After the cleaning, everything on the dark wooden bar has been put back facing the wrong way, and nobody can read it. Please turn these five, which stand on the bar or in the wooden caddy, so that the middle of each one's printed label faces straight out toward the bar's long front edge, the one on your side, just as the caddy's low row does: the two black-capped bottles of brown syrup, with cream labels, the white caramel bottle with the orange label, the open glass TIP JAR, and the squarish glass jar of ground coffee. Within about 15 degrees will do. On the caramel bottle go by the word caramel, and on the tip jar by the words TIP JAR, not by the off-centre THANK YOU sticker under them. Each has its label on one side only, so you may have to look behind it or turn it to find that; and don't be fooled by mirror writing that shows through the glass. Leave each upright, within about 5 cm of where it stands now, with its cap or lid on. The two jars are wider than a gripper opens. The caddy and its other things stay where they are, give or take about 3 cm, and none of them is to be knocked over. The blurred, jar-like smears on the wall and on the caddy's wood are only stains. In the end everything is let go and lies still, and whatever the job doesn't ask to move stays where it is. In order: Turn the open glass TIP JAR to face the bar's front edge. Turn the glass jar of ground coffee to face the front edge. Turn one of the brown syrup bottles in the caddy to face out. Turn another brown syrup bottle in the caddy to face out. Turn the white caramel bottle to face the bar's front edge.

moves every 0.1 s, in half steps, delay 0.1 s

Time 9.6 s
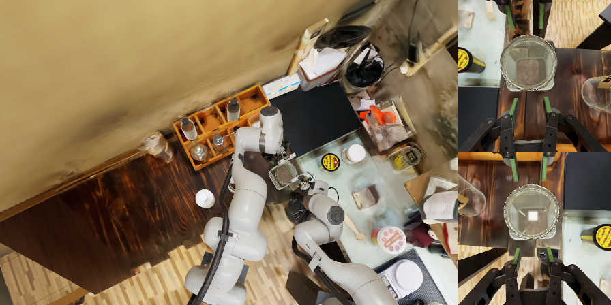C578 R574861284478590537587500550045e622755161 L556861315521590462413499450044e505771231

R495540508 L506540493
R492524514 L509526488
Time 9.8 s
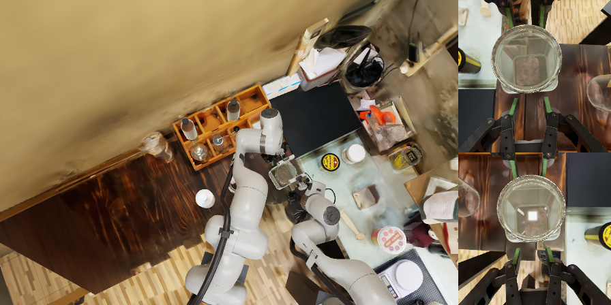C578 R574867285478590538587501549045e621756164 L557866315521590461412499452044e506772232

R493506515502496499500 L507510485502494499500
R496500518502490499500 L505502483500490500500
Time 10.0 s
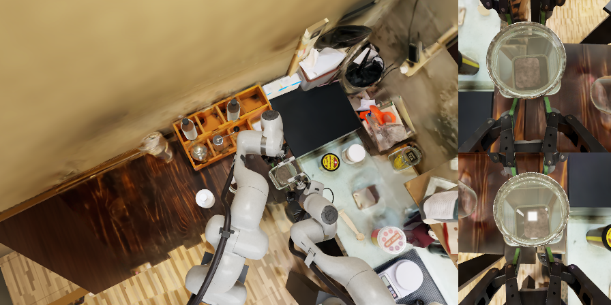C578 R573867286478590538587500550045e621757166 L558868314521590462413500451044e506771231

R504500516500478500500 L496498482500478500500
R509500514498470501500 L490500484500468500500
